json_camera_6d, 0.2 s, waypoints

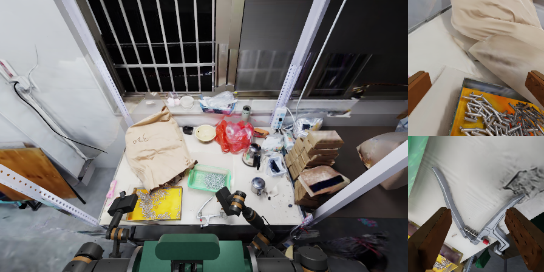R 97 404 1081, -26 48 84, 49 81 -31, 40. L -458 343 1136, 0 -47 89, 95 -28 -14, 72. Camera 1179, -3 -64 -76
{"right": {"position": [0.097, 0.404, 1.081], "rotation": [0.830, -0.335, 0.445, 0.494, 0.812, -0.309], "gripper": 0.040}, "left": {"position": [-0.458, 0.343, 1.136], "rotation": [-0.315, -0.840, -0.443, 0.949, -0.280, -0.143], "gripper": 0.072}}

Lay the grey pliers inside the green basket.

{"right": {"position": [0.062, 0.430, 1.074], "rotation": [0.926, 0.008, 0.378, 0.216, 0.808, -0.548], "gripper": 0.040}, "left": {"position": [-0.455, 0.342, 1.136], "rotation": [-0.315, -0.838, -0.445, 0.949, -0.280, -0.145], "gripper": 0.072}}
